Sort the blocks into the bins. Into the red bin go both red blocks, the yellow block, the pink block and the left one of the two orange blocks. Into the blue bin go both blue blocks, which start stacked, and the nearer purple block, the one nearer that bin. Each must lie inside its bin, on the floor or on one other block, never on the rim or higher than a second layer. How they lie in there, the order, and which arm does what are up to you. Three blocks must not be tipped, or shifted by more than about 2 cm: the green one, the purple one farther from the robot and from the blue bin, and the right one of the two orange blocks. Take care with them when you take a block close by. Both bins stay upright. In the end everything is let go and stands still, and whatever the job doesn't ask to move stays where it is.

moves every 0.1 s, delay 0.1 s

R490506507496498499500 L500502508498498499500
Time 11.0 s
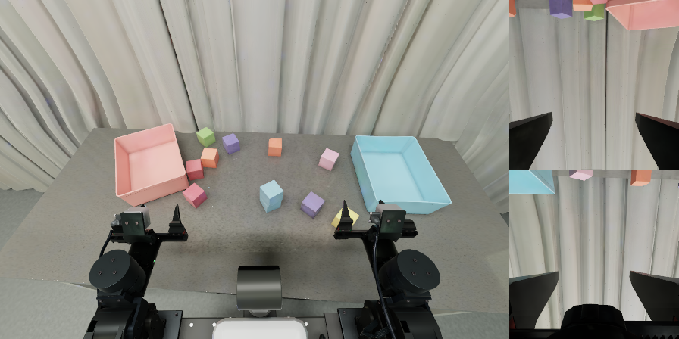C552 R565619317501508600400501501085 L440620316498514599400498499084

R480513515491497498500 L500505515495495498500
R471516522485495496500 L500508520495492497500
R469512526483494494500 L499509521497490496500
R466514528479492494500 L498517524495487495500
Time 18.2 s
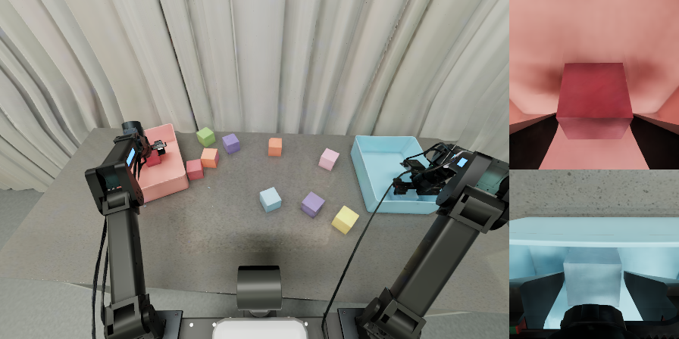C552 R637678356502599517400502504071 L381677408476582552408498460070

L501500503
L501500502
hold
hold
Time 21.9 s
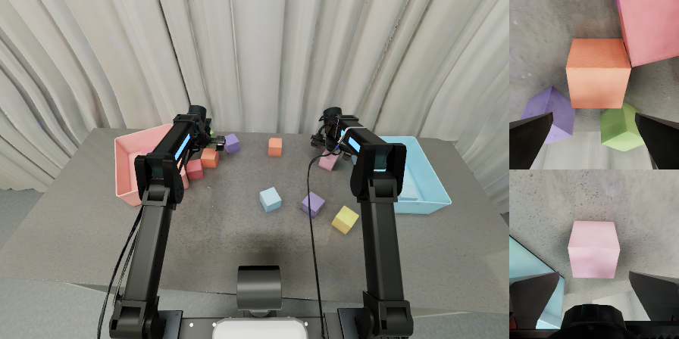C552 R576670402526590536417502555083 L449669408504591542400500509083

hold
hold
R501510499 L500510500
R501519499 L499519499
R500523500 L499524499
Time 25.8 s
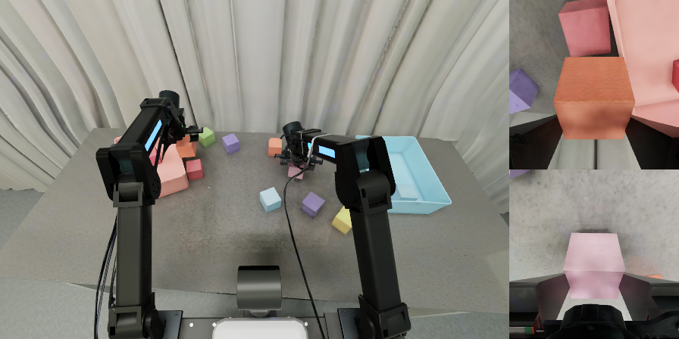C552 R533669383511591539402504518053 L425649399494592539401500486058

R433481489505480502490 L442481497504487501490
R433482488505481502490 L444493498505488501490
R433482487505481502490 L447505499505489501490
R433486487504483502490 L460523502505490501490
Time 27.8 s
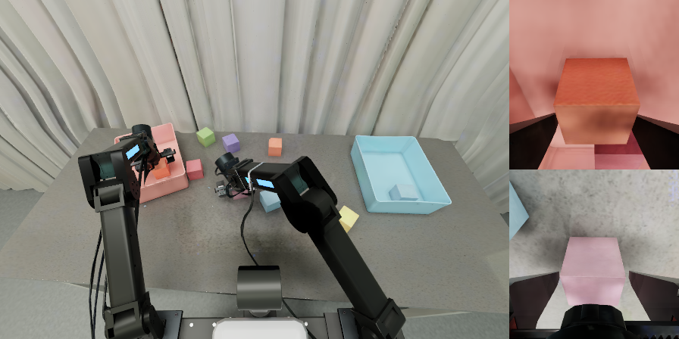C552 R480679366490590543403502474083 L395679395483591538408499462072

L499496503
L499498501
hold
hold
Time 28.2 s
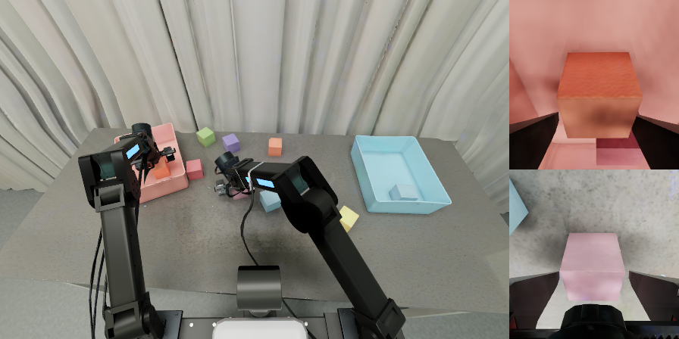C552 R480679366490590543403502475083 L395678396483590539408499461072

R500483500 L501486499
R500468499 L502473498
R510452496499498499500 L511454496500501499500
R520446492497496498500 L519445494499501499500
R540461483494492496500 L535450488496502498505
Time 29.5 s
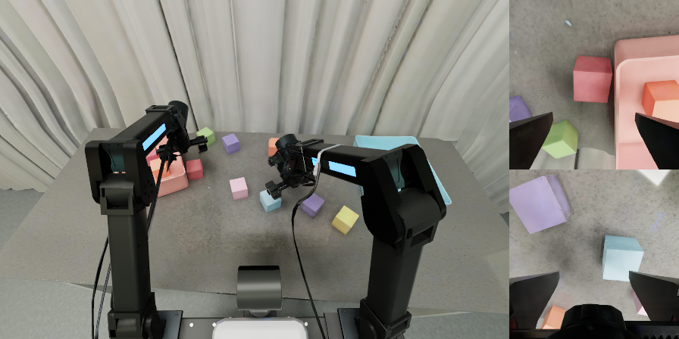C552 R531661349494598520415506448083 L441654380492597523405499470083

R560511473490483496500 L555516477492502498500
R560511473490484497500 L555519477492502498500
R560511472491485497500 L555524476491501497500
R559511472492486498500 L554527476491501497500
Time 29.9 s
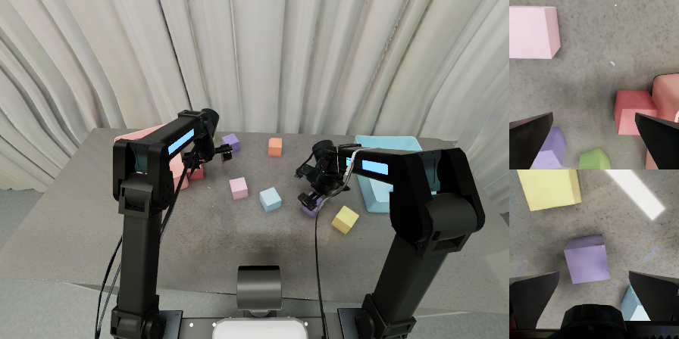C552 R556665340498600509424504435083 L462660373495599515403499474083

R559510473492487498500 L552526477492501498500
R549508478494490499500 L542520482495500499500
R538507482495491499500 L533516485496500499500
R517504489497494501500 L516509492
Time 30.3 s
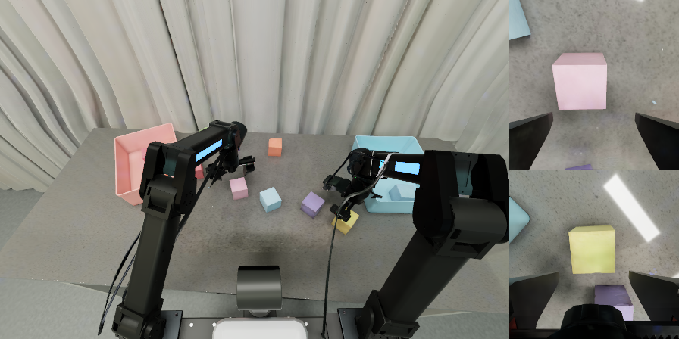C552 R577668333502600502431503428083 L480667367497600509403499476083

R503502494498496502500 L504505496
R496502496499498502500 L498503499
R495501497499498502500 L498503499
R496501498 L498503499
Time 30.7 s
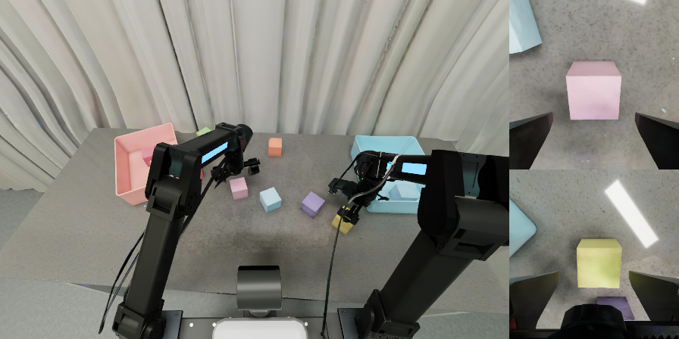C552 R578668332502600501433502426083 L481668366497600508403500476083

R497500498 L498503498
R497500499 L499502498
R497500499 L499501498
hold
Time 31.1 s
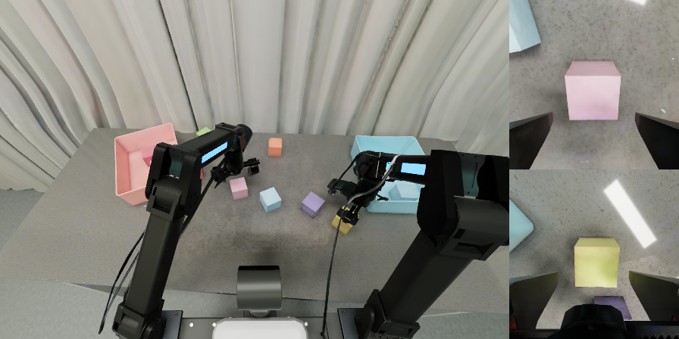C552 R577668332501600500434501425083 L481668366497600508403499475083

hold
hold
hold
R500510500 L502511498
R500521500 L503521496500499500500
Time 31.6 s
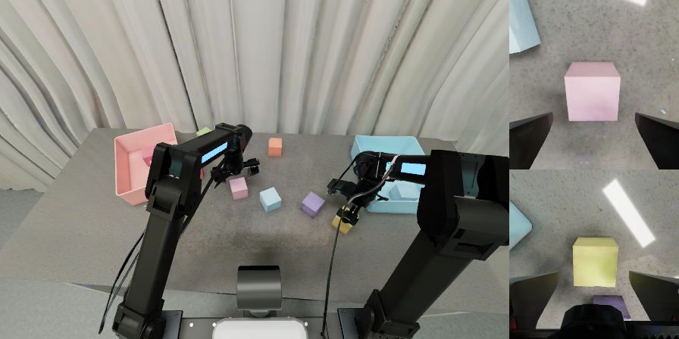C552 R577669332501600500434501425083 L481669366497600507403499475083

R500526500 L504526498
R501523501 L504523500
R501517502 L503516503
R501513501 L502512502
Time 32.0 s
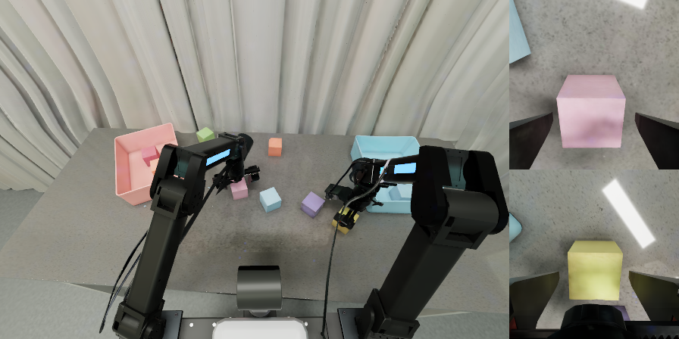C552 R577677331501600500434501425083 L481678365497600506403499474083

R501508500500501500460 L502506502501500500460
R501505500500501500460 L502503501501500500460
R500503500500501500460 L502500501501500500460
R500502500500500500460 L501500501501500500460
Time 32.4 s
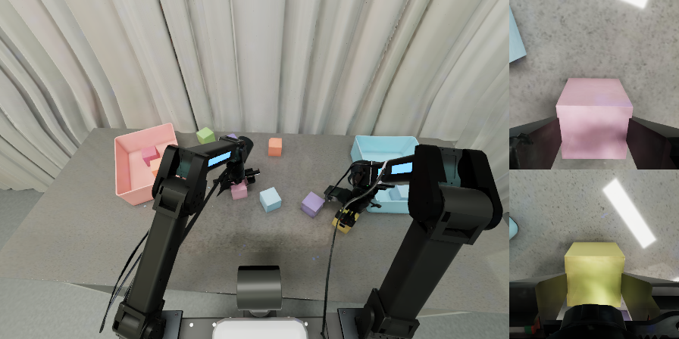C552 R577679332501600500434501425053 L481680365497600506403499474053

R500502500500500500460 L501499501501500500460
R500502500500500500460 L502499501501500500460
L501499501
hold
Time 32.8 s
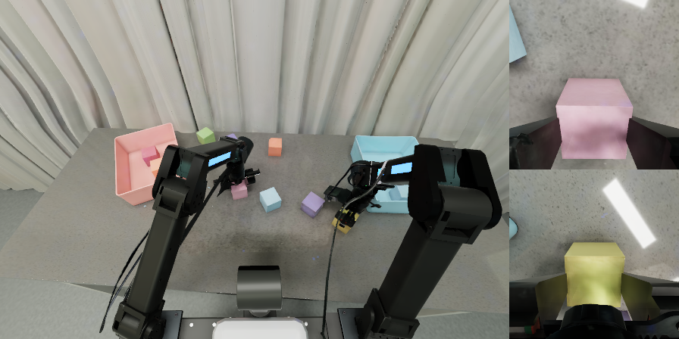C552 R577679332501600500434501425053 L482680365497600507403499474053

hold
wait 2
R498485499 L498483501
R496470500 L496468501502500499490
R481453502500502500490 L479454505507500498490
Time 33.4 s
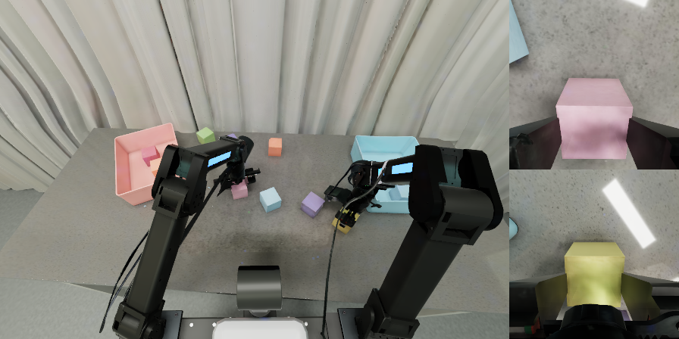C552 R577675332501600500434501425053 L482676365498600508403500474053

R468446503500504500490 L463450508510499497490
R452453502499506500490 L449455512508498499490
R445463502498508500490 L444460514504498500490
R439475503498509500490 L443466510500499501490
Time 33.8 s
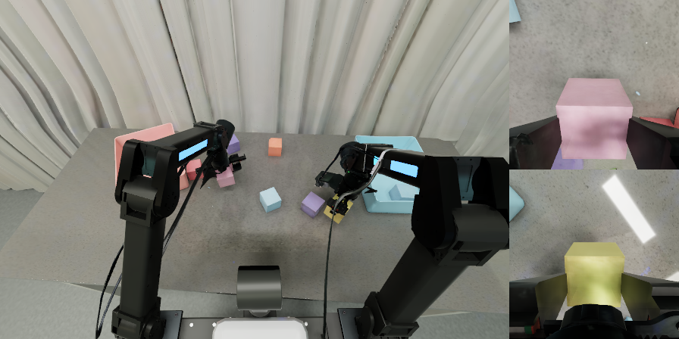C552 R560658334501600501432501427053 L465658369499598519404504471053

R437480505499510500490 L442466508499499501490
R436488506499511500490 L442467509499499500490
R436492507499512500490 L442469509499499500490
R436496507500512499490 L439476509499499500490
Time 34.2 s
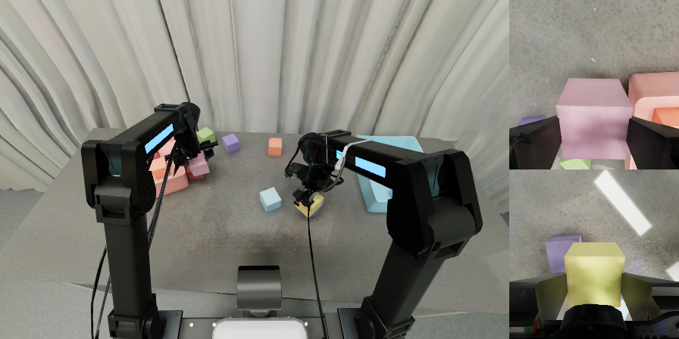C552 R535653336500600500425500433053 L442645373496598519406503467053

R436498507500512499490 L437484508498499500490
R437503507500511499490 L438501507498499500490
R437507508500511499490 L440513508498499500490
R439515508500510499490 L455535507497499500490
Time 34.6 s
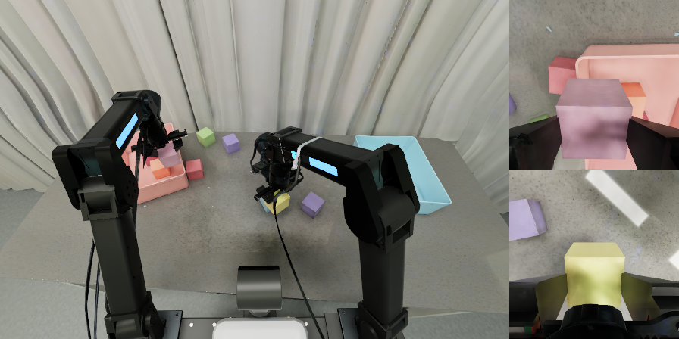C552 R509655339500600500419500442053 L417643376493598518407500463053

R442520508500509499490 L467551506497500499490
R451532507500507499490 L484562504494500498490
R458541506500506498490 L492565503491500496490
R474541505500504498490 L499554502493500497490
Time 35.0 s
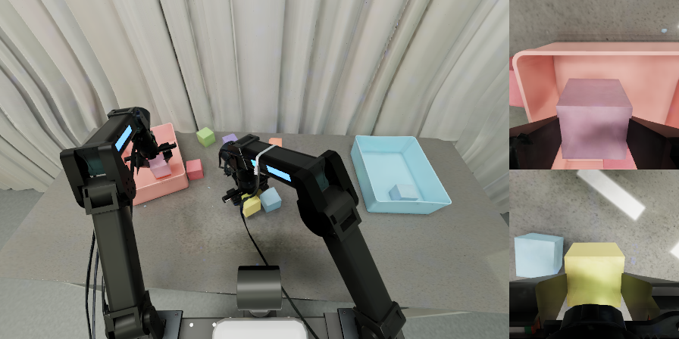C552 R488667340501600499415500448053 L408664377494599510408498461053

R487535505501503499490 L501542500497501498490
R496522505 L500526502
R498515506 L501519503
R500508504502501499532 L501511501500500498520
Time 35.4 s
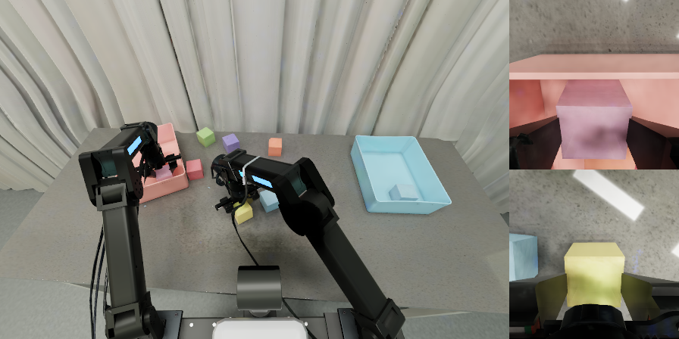C552 R484677340500600498414499449053 L407676377495600507408498461053

R501505502501500499532 L502507501500500498520
R502501502501500499527 L501504500500500498516
R502501502501500499507 L501503500
R502501502 L501503500
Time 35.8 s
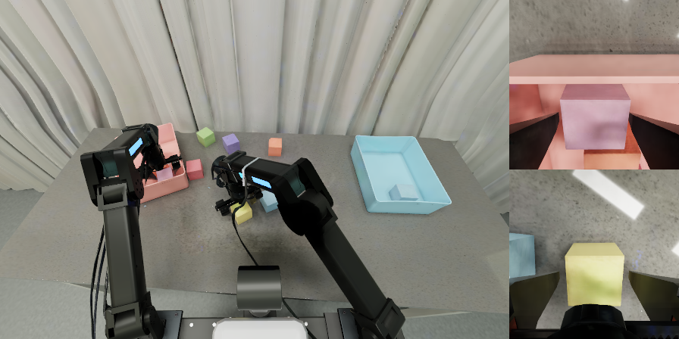C552 R484678340500600498414499449083 L407677377495600507408498461071

R502501502 L501503500
R502500502 L501503500
R502500501
hold
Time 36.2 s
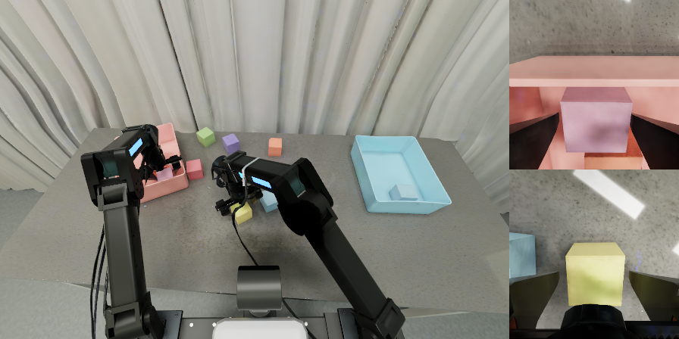C552 R484678340501600499414500449083 L408677377497600507408499461071

hold
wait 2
R500491500 L501484500
R500483500 L502468501501500501500
R501469501501501500500 L507454503504511505500
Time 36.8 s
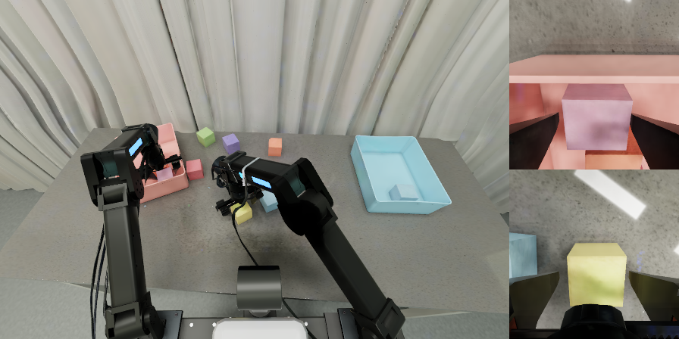C552 R485677340502600499414501449083 L408674377497600507408500461071

R502459502502501501500 L512446506508521509500
R509461504505501502500 L519455509506530511500
R515467506507502503500 L522466510503533513500
R525481510511502505500 L523480509499535513505
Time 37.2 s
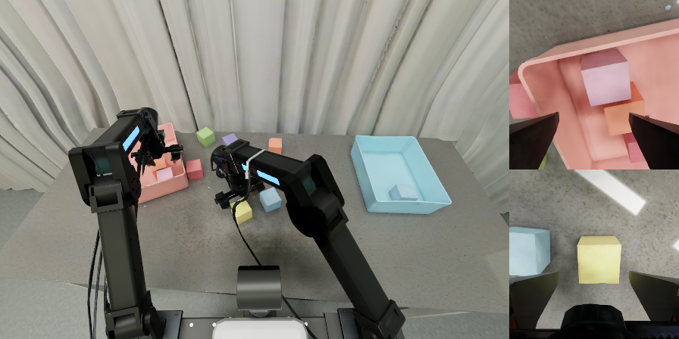C552 R488664341500600503413501451083 L414658380490598516401491491071

R529490514513502507500 L525484509497535514505
R532500519516503508500 L525489510497535513508
R532506522518503509500 L525496510496535513505
R530509521517502508500 L525503509496535513506
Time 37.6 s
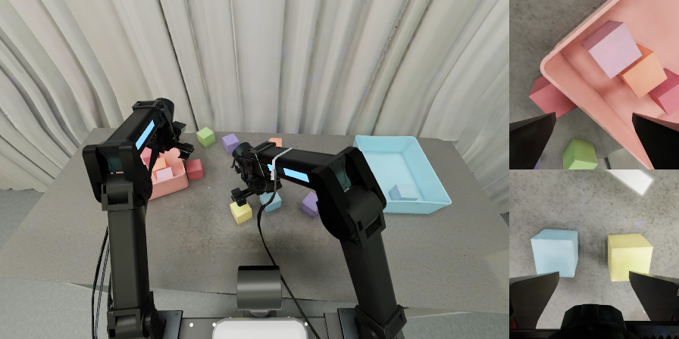C552 R502664345492598518411502455083 L423653385483596520409476534080

R526509521516501508500 L525505509497535514500
R519507518513500506500 L524511511496535513500
R514505514510500505500 L523516511495535513500
R505499509506499503500 L517525508493535512500
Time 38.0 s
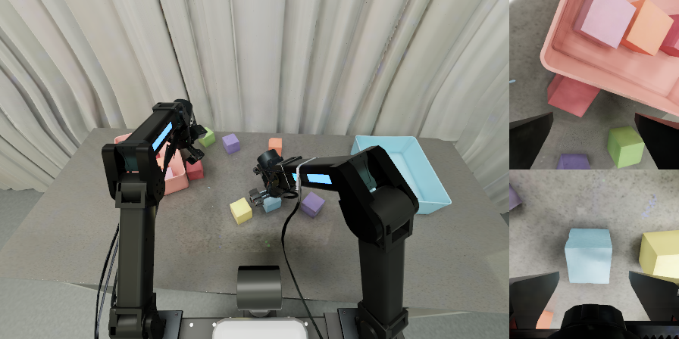C552 R512670350487594532409502458083 L432657388478595524437467570083

R498496506503499502500 L514528506492535512500
R496494504502499502500 L509532504491531510500
R496495503 L506534503492527508500
R496496502 L503521502495516505500
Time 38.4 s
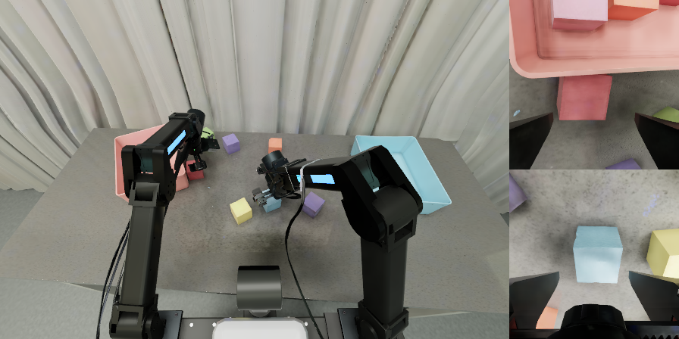C552 R512670351487593534409502458083 L435669390475594523473471592083

R496496502 L502507501498507502500
R497497501 L502499500
R498498501 L502499499
R499498501 L502499499
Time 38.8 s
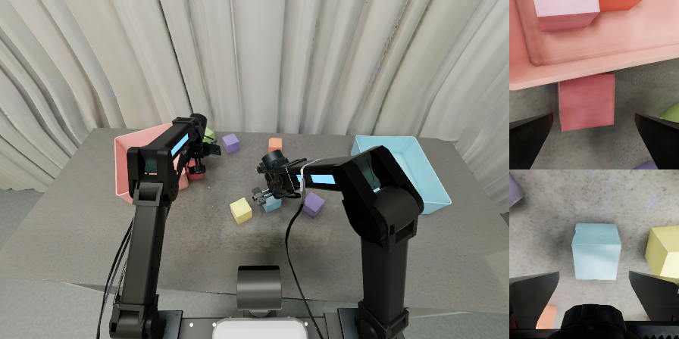C552 R512669352485593535409502458083 L435671390475594523478472593083

L502499499
L502499499
hold
hold
hold
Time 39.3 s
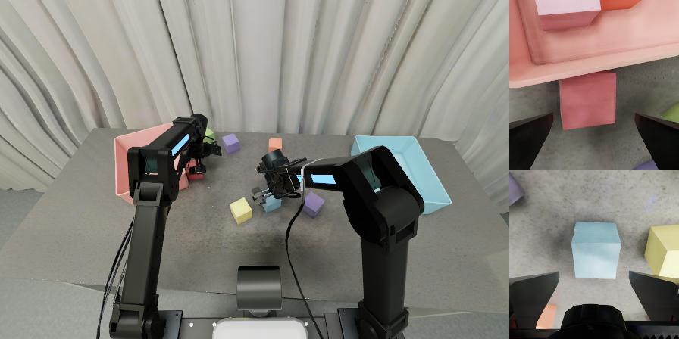C552 R512669352485593535410501457083 L435671390475594522479472594083

hold
R500510500 L500509500
R500520500 L500519500
R500526499 L500525500
R500526498 L500526499
R500518500 L500520500
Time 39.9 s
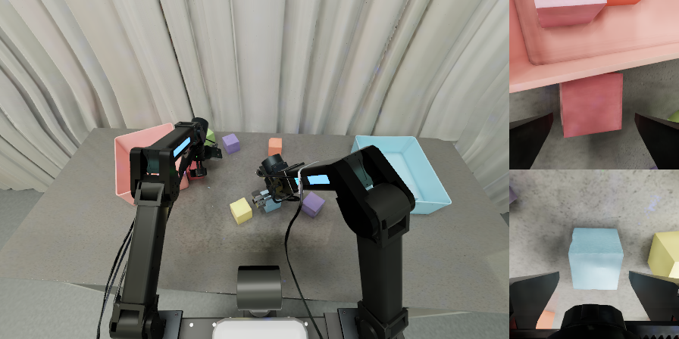C552 R511675352485592535410501457083 L435678390475594523479472594083

R500514500 L500515500
R501509499500500500460 L500510500500501500460
R501507498499500500460 L500507500500501500460
R501505498499500500460 L501506499500500500460
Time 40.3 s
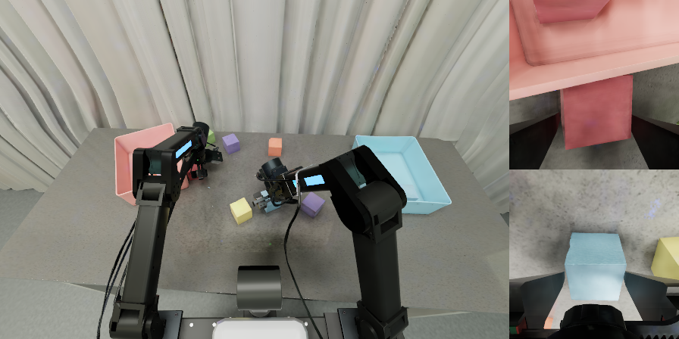C552 R511678352485592536410501457053 L435680390475594523479471594060

R501505498499500499460 L500506498499500500460
R500505498499500499460 L500505499499500500460
R501504498499500500460 L500504498499500500460
R501503499 L500504498
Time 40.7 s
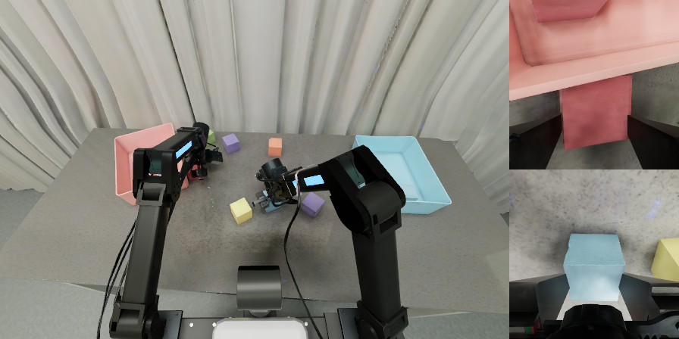C552 R511679352485592535410501457053 L435681390475594523480471594060

R501503498 L500503499
R501502498 L500503499
R500502498 L500503499
R500502499 L500502499
R500502499 L500502499
R500501499 L500502499
R500501499 L500502499
R500501499 L500502499
R500501499 L500502499
R500501499
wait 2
R505485500 L504488501501500499490
R510469501 L507475503502500499490
R529454507501502499490 L513453507509499499490
R544446517504504500490 L518432512517499499490
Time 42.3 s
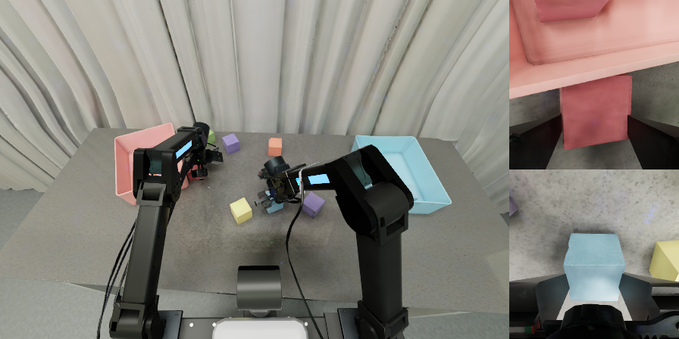C552 R515672351484593532410499457053 L437678389476594522479473594060

R558451520503506499490 L513420518520498500490
R563458519502506499490 L504420518518497500490
R563464517502506499490 L481432509511495502490
R564465518503506499490 L464439503506495503490
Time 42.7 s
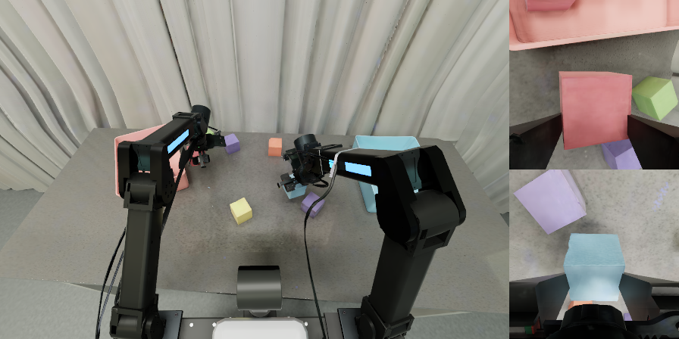C552 R538658358488593534406500467053 L440655393477589539477456587060

R564466519503507499490 L447451498504495503490
R565466519503507499490 L438460495503496504490
R566468518503507499490 L436468494503496504490
R567472517502508499490 L439471494502497503490
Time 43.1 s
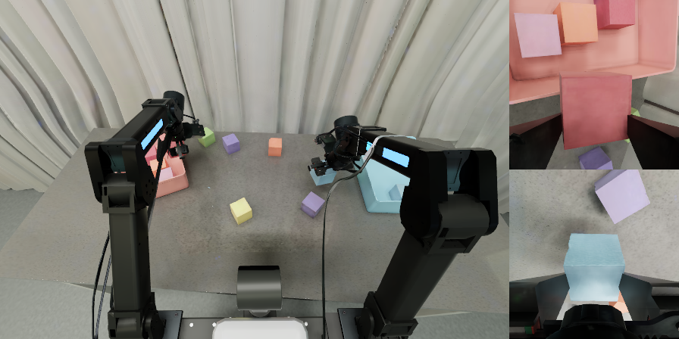C552 R563647366491593536403500477053 L418644391472588538472455585060

R567478517501508499490 L439473494502497503490
R567481517501508499490 L439473494503498504490
R568486517502507499490 L439484494503498504490
R569490516501507499490 L440492494503498504490
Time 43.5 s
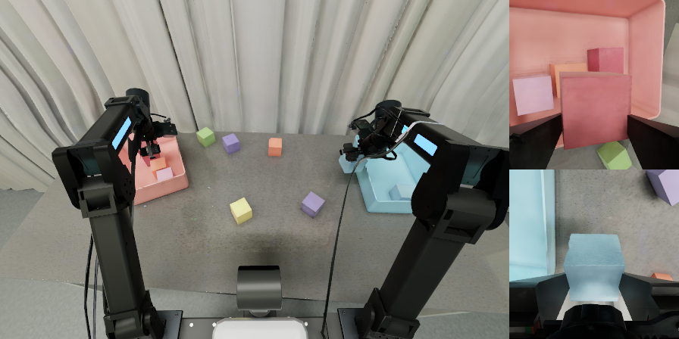C552 R589643374495593537401500489053 L395641386469588535469456584060

R568500517501507499490 L450510498503498503490
R567508516501507499490 L460527499502498503490
R559524515501506499490 L479543501495498500490
R553534513501506498490 L489547504491498497490
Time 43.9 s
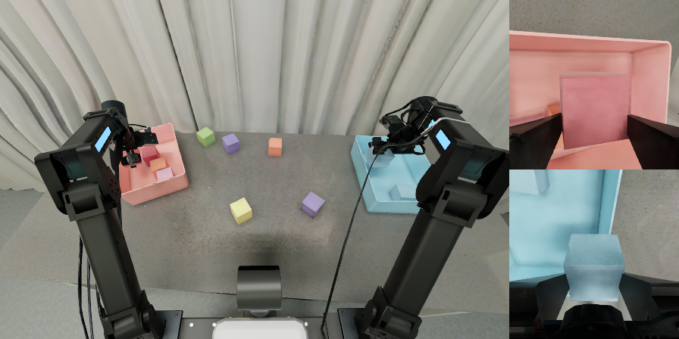C552 R614648380499593537400499499053 L380654384467589531466458584060

R539547512502504498490 L496547503489499496490
R531553512503503498490 L499546499489499496490
R519544511503502498490 L498534500494499498490
R511535509503500498490 L498523501
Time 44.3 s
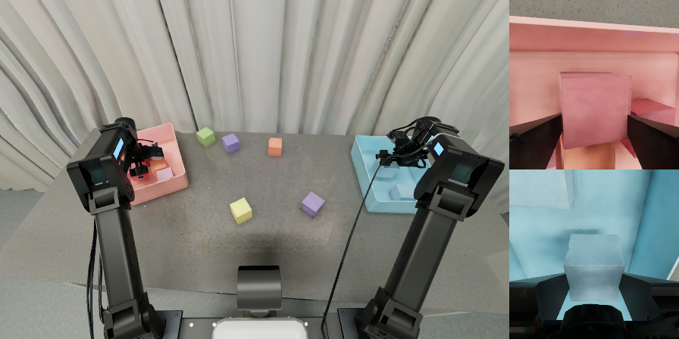C552 R625671382500594534400498504053 L380676383474595517464474589060

R507518509504500497490 L497509504
R507511507504500497490 L496502506503499502490
R506502506503500498520 L496497506503499502520
R505499505502500498520 L497497505502500502520
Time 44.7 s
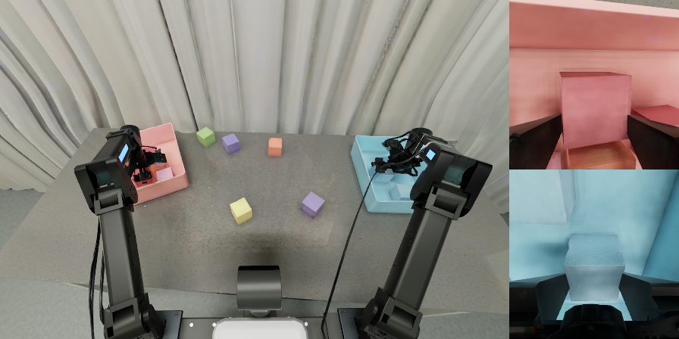C552 R626677383500593537400499504054 L380680383473595517463473589062

R504498503501500498517 L498496504502500502517
R504494504 L498492503
R505493504502500497500 L497488505
R505493504502500498500 L497485506503499502500
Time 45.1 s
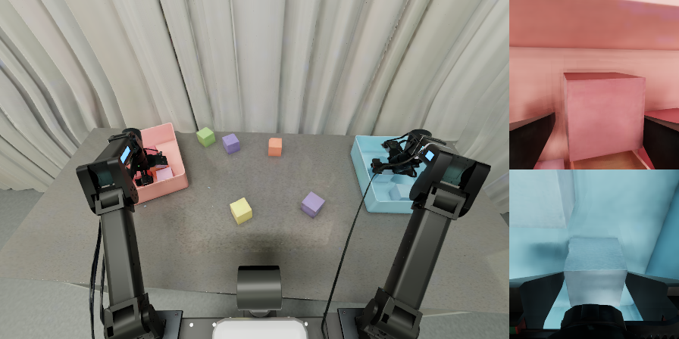C552 R626678383500593536400499504071 L380683382474595517463474589078

R504494503 L497486506
R503495502 L498492503
R502496501 L499498500
R502497501
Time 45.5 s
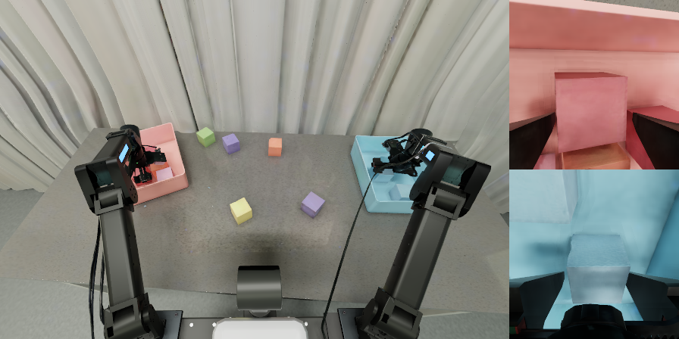C552 R627678384501593537400500504071 L379679384472594519463472589078

R501498501
hold
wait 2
R499488500 L502485499
R499477499 L504469498
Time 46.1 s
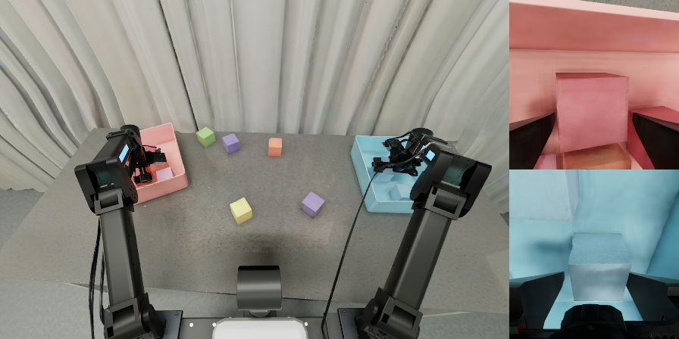C552 R627676384502593538400500504071 L379679384472594518463472589078

R493461497499502500500 L515452494500500499500
R487454494498503501500 L526446489499500498500
R475456488496506502500 L542455481498500496500
R465462484494508503500 L552467476497499494500
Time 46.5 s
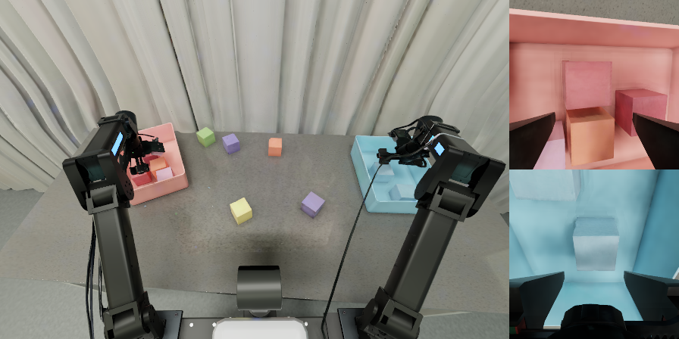C552 R624659382504593538400501507071 L388659381473595519463472589078

R456476479492511504511 L559482474497499493505
R451485476492513504511 L561489473497498492505
R450495474492515504508 L562497473498498492500
R450500475492516504500 L562501474498497492500
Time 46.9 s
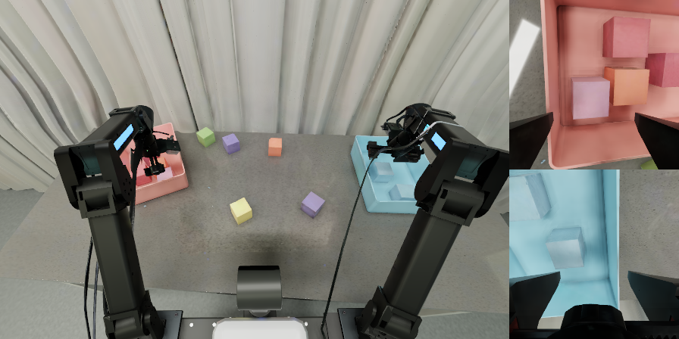C552 R606651374505596529402499519082 L411653370481597513460480590083

R450507476492517504500 L563505475498497491500
R451510476491517504500 L563507475498497491500
R452513476491517504500 L562510475498497491500
R452515476491518504500 L562512475498497491500
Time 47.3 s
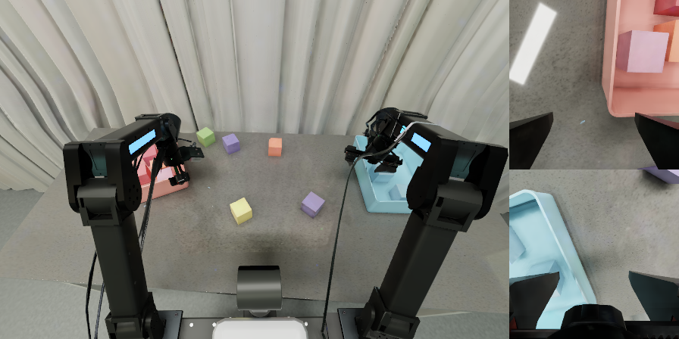C552 R587653366504598518407497536083 L435656360489599509456487589083

R453517475491518503500 L562514475498497491500
R454518475491517503500 L562515475498497491500
R454520476492516502500 L561516475499497491500
R454521476493515502500 L561516475499497492500
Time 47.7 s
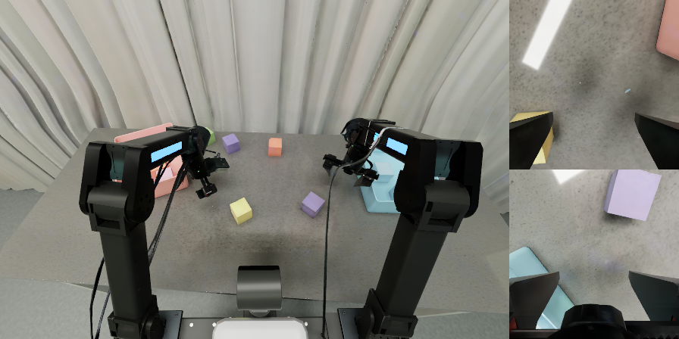C552 R569660356502600506415499553083 L458662350499600505454495588083

R457521478494514501500 L560516477499498493500
R459520479495512501500 L560516477499498493500
R467517483496509501500 L549514481499497494500
R474514485496507501500 L539513484499497496500
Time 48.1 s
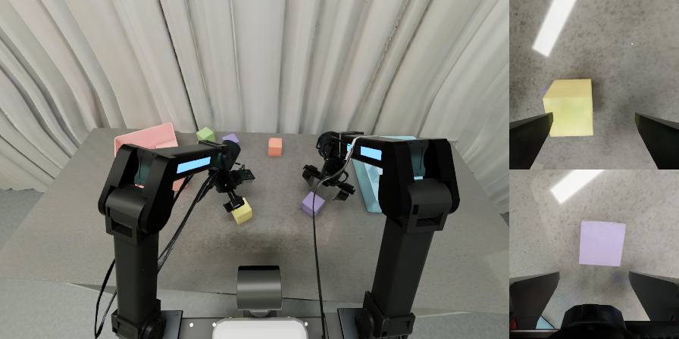C552 R553667349501600500422500563083 L480667342506600504453499588083

R488509491497505500500 L520508492499498498500
R496506494498503500500 L507504497
R502504495 L499502500
R502504495 L499502500
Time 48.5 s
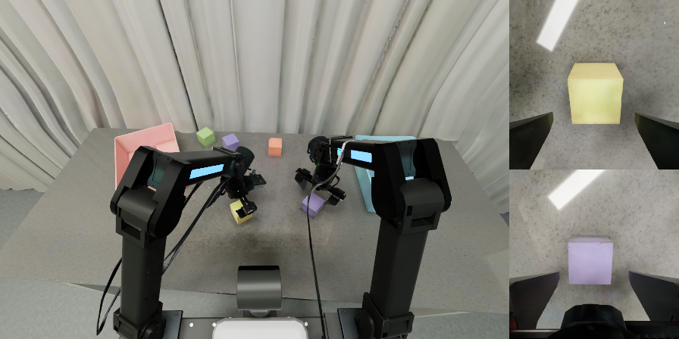C552 R550668348500600500424500566083 L485668340507600504451500587083

R502503496 L500502500
R501502496 L500502500
R501502496 L500502500
R501502496
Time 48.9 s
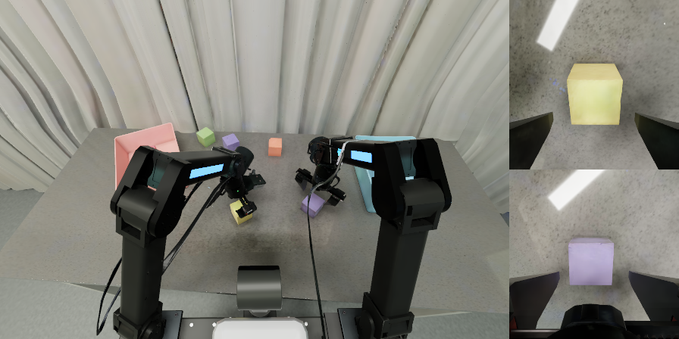C552 R550668347500600500425500566083 L485669340507600504451500587083

R501502497
hold
hold
hold
